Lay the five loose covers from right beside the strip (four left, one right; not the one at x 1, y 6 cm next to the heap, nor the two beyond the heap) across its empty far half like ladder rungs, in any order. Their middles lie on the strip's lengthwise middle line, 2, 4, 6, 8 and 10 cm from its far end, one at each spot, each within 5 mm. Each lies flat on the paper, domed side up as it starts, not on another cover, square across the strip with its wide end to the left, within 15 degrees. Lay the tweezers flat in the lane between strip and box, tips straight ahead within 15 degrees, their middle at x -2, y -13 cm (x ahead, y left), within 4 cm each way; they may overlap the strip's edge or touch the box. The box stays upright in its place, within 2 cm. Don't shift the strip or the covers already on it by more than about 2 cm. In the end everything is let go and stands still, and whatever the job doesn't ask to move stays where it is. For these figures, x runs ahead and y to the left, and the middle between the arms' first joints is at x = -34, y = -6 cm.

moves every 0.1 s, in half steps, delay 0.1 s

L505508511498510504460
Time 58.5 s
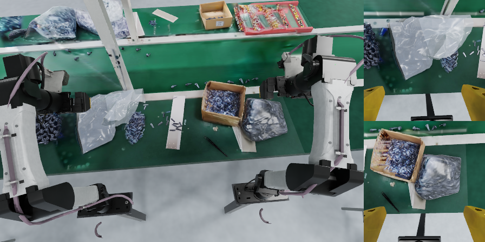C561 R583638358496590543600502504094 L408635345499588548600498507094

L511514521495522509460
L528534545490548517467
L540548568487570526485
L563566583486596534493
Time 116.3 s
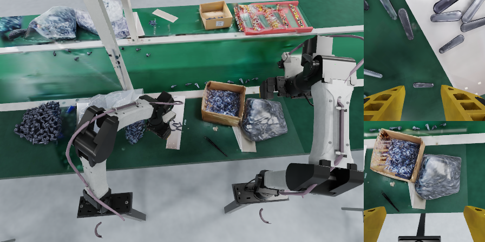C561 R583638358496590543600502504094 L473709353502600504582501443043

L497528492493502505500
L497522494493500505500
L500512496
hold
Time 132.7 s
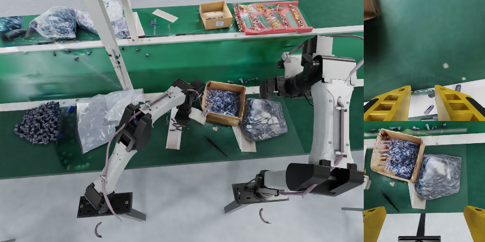C561 R583638358496590543600502504094 L502709371501600503470503405028

L500434585525380471490
L495440593524360467490
L492446598526348463490
L487460594521344459490
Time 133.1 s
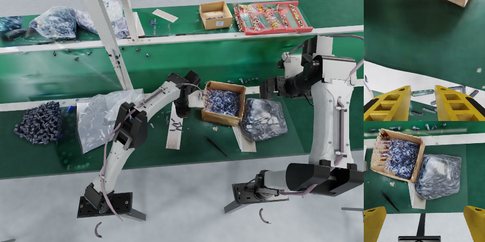C561 R583638358496590543600502504094 L500703382505599516524515404028

L486484586517348460490
L484502581515356460490
L486520566512380464490
L490524554510402469490
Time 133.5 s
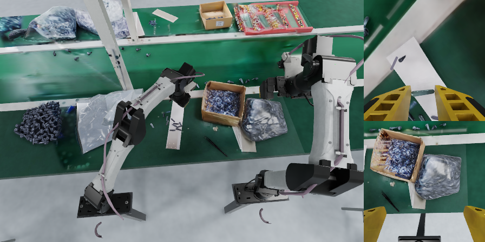C561 R583638358496590543600502504094 L496702395504595529582513445028

L498516536508436479490
L505512524506460485490
L510502517505478491490
L512494515505486493490
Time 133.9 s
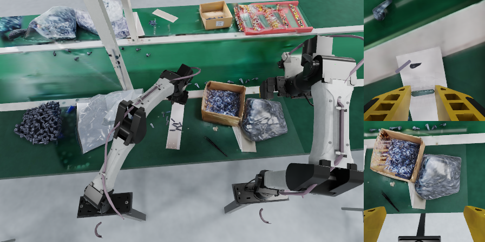C561 R583638358496590543600502504094 L494707399502595532596507473028

L509492511505492495490
L509492511505494495490
L509490509503494496490
L509490507503494496490
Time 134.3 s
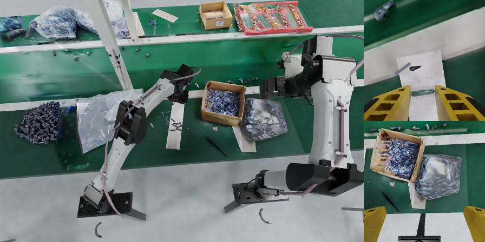C561 R583638358496590543600502504094 L495707400502594533597506476028

L509490509504496498490
L507494505
L504496502
hold
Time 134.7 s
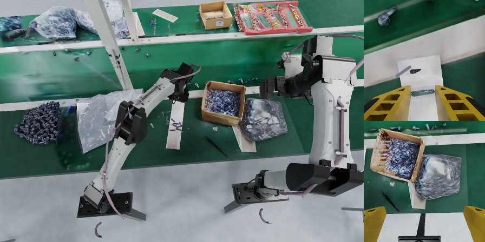C561 R583638358496590543600502504094 L495706401503594535598505478028

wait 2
L500506500
L498512502
L498518502
L498524504
L498526502
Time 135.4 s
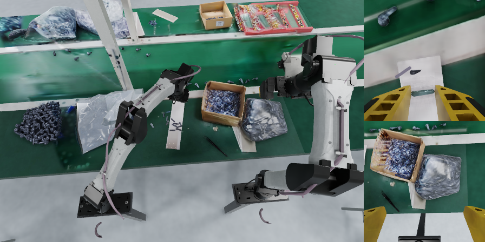C561 R583638358496590543600502504094 L495707402503594535598505479028

L496528497
L495526495
L493522493
L493516495
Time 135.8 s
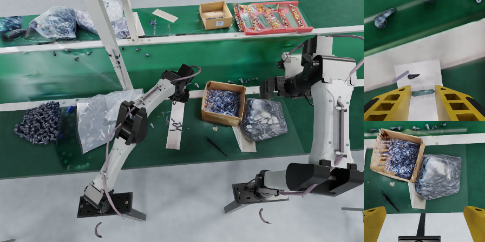C561 R583638358496590543600502504094 L496708402503593536598505479028

L495516495
L495516495
L495516495
L495514495
L498506498
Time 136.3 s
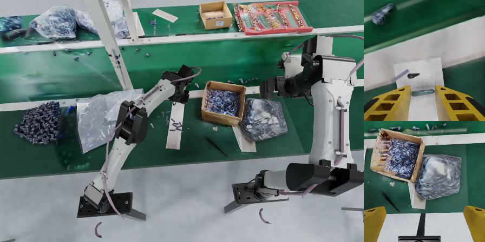C561 R583638358496590543600502504094 L495710402502594535598505479028

hold
L500496502
L500496502
L500496502
L500496502
L500496502
hold
L500496502
L500496502
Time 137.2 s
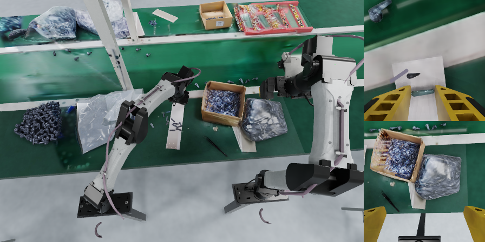C561 R583638358496590543600502504094 L495711401502594534597506478028

hold
L500496500500500498516
L502496500500500498516
L502496500500500498510
L502496500
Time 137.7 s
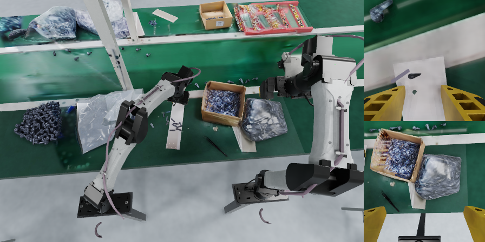C561 R583638358496590543600502504094 L495711402502594534597506479042

L502496500
L502496500
L502496500
L502496500
L504474503503500496500
L507452507507500493500
L503432506509508495500
L500412504512516497500
L482406486505554511500
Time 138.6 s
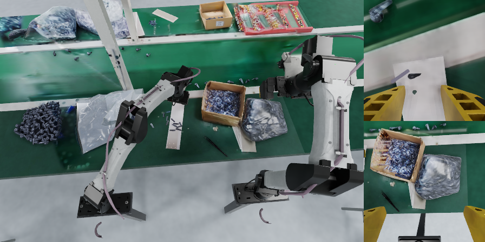C561 R583638358496590543600502504094 L495710402503594534597505477042

L463410464499588526500
L447438444490618537500
L441464433485638540500
L442494424476646537500
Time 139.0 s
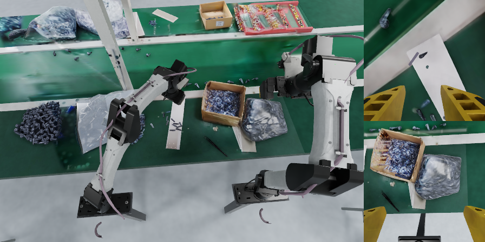C561 R583638358496590543600502504094 L488701396504596528579514441042

L446508420472650532500
L459524430472630520500
L470532439473610511500
L485530460482574504500
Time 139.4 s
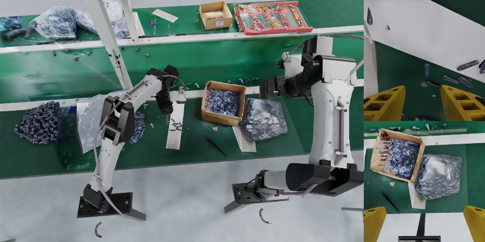C561 R583638358496590543600502504094 L478706385500600507523507403042

L495532474490544499500
L500528482494524499500
L503524490496512498500
L501516490496506498500
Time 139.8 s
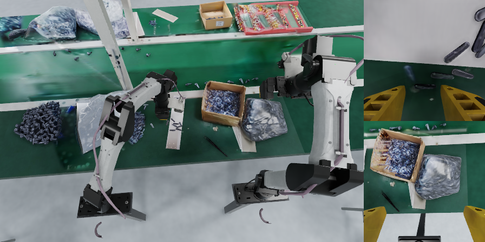C561 R583638358496590543600502504094 L476710382499600502500502400042

L501514490
L501514490
L501514490
L501514490
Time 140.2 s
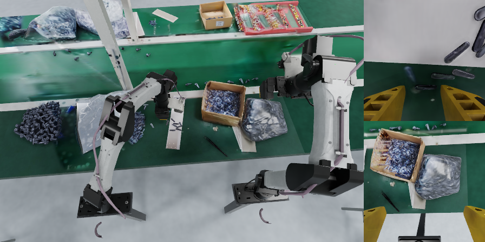C561 R583638358496590543600502504094 L476710382500600502498502400042

L501514490
L501512490
L499510492
L500506496
hold
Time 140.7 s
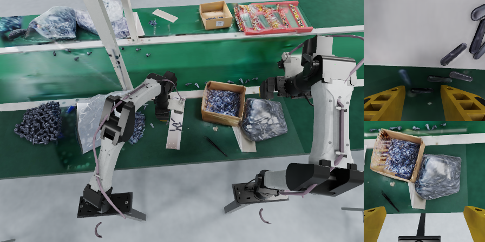C561 R583638358496590543600502504094 L476712381500600500498500400042

hold
hold
L500500500500500500478
L500502500500500500478
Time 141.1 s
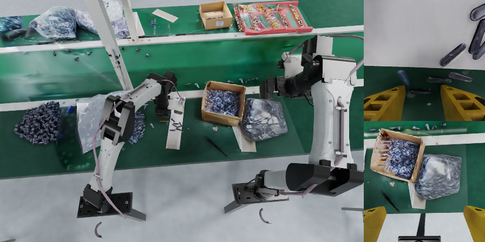C561 R583638358496590543600502504094 L476712381500600500498500400037

L500500500500500500489
L500500500500500500493
L500500500500500500493
L500500500500500500493
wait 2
L503472506508500497490
L505442511513500492490
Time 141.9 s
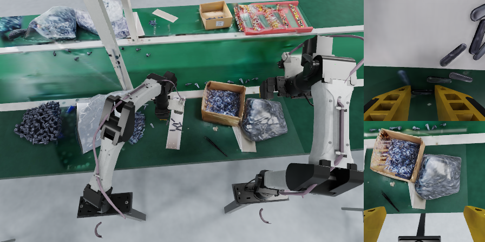C561 R583638358496590543600502504094 L476712381500600500498500400028

L510424517517494492490
L513406523523486489490
L524408533525454487490
L533418542526422483490
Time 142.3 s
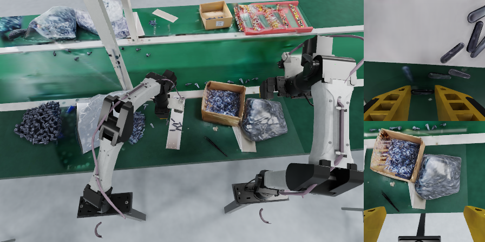C561 R583638358496590543600502504094 L477709382502600503501503400028

L543434551526390481490
L547442557525370477490
L555452556525360473490
L554474548521356471490
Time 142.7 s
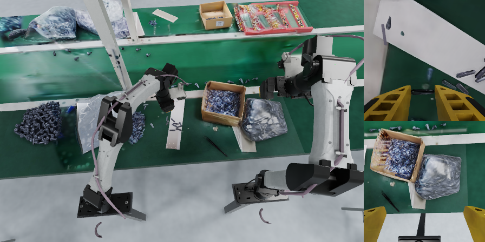C561 R583638358496590543600502504094 L482702388506599516548511413028

L547498541514360470490
L543510537512364470490
L534514534511386474490
L530514533511406478490
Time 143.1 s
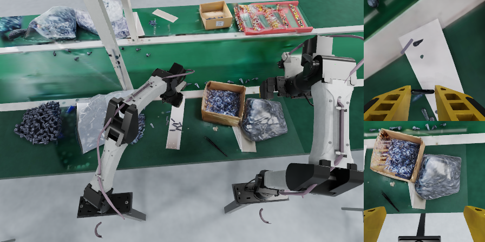C561 R583638358496590543600502504094 L489704393506597524592504460028

L520510528510436487490
L515504522511460493490
L510492517510478499490
L510484513510488501490
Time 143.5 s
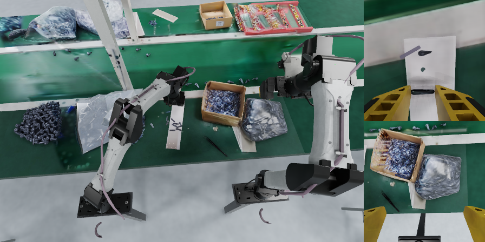C561 R583638358496590543600502504094 L491709396505596527599498490028

L509484511510492503490
L509484511508494503490
L509484509508494503490
L509484511508494503490
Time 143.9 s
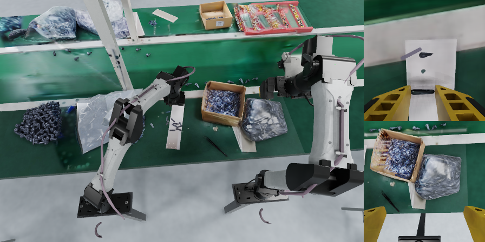C561 R583638358496590543600502504094 L491709396504596528600498492028

L507486507508496503490
L502490504
L498496502
L498496502
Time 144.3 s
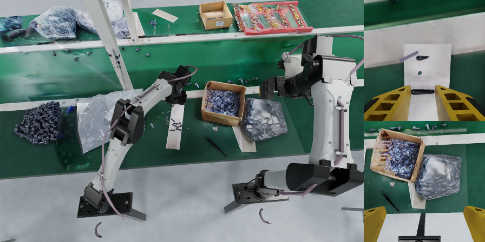C561 R583638358496590543600502504094 L493707397502595531600499494028

hold
hold
hold
L504502500500502498490
L508506497500504498490
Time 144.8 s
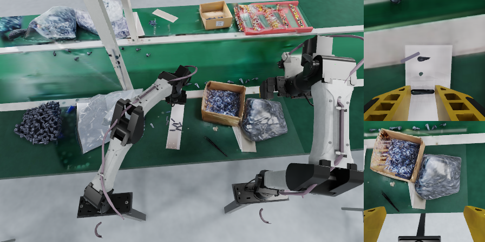C561 R583638358496590543600502504094 L492707397502595531600500494028

L509514495500506500490
L509520491498508500490
L506526485494508503490
L502526486494506503490
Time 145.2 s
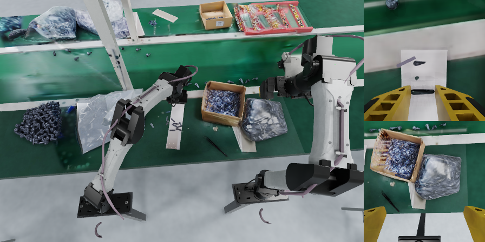C561 R583638358496590543600502504094 L494708398504594534600498494028

L501522488494506503490
L499522488494506503490
L499522488494506503490
L498522486495506505490
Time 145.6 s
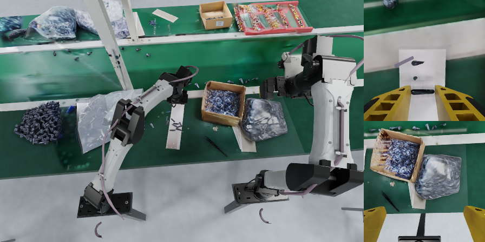C561 R583638358496590543600502504094 L494708398504594534600498494028

L498520486495506505490
L499516490494504503490
L499512492
L497510494
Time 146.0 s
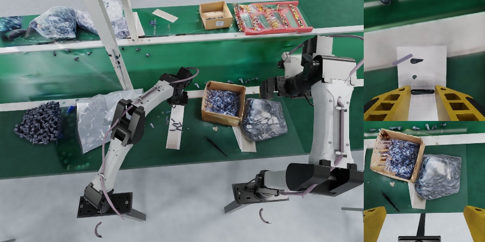C561 R583638358496590543600502504094 L494709397503594533600499492028

L498510496
L500508496
L500506498
hold
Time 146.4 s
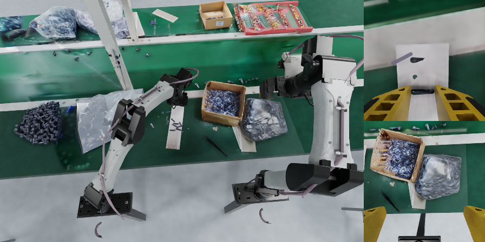C561 R583638358496590543600502504094 L494711397503595532600500491028

L502496500
L502496502
L500496502
L500494502
L500494502
L500494502
L500496502
L500496502
L500496502502500500514
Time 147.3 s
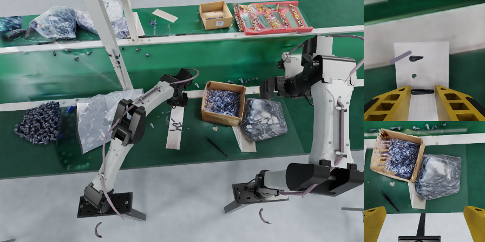C561 R583638358496590543600502504094 L494711396503595531600500491028

L500496502502500500512
L500496502502500500507
L500496502
L500496502
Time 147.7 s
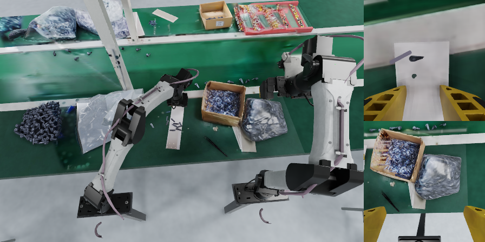C561 R583638358496590543600502504094 L494711396503595531600500491039

L500496502
L500496502
hold
L502472504506500497500
L505446507509500495500
L498422498507502493500
L493396489507502491500
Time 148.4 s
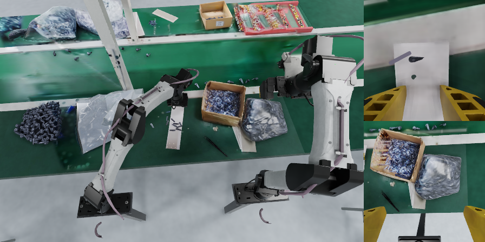C561 R583638358496590543600502504094 L494711397503595531600500491039

L469408445485504496500
L447436410468506500500
L443490394454506504500
L443530396450504504500
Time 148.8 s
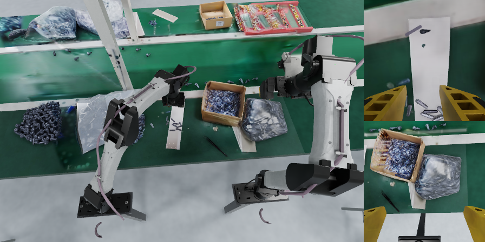C561 R583638358496590543600502504094 L489701386501598521599501489039

L462540434466502500500
L482530466482502498500
L497504492493500495500
L500494502
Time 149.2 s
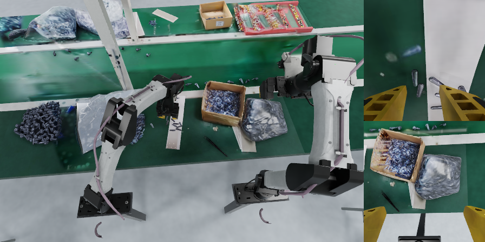C561 R583638358496590543600502504094 L483708375498600502599503488039

L500492502
L498492502
L498492504
L497492504
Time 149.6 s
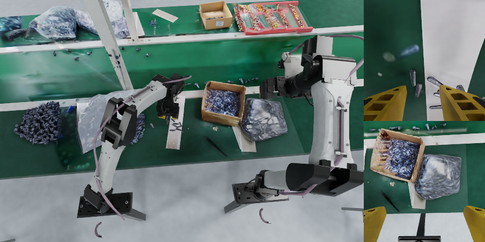C561 R583638358496590543600502504094 L483708374499600501599501488039

L498492504
L500494502
L502494502
L502494502
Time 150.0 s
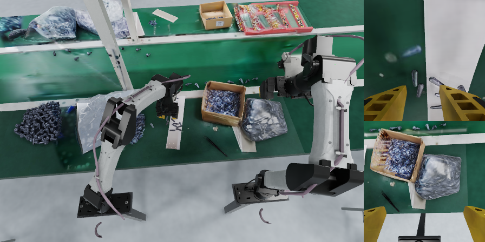C561 R583638358496590543600502504094 L482708375500600500599501488039

L502494502
L502494504
L502494504
L498498504502502500475
L493504507502504500475
L487510508500504500488
L483518508
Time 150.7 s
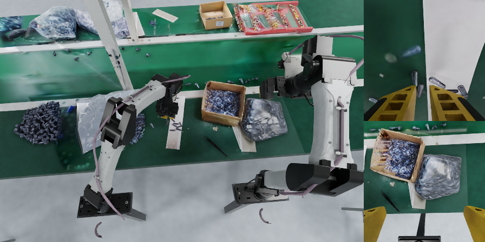C561 R583638358496590543600502504094 L482708375500600500599500487015

L485522506500504500500
L488528497
L491530489
L490528487
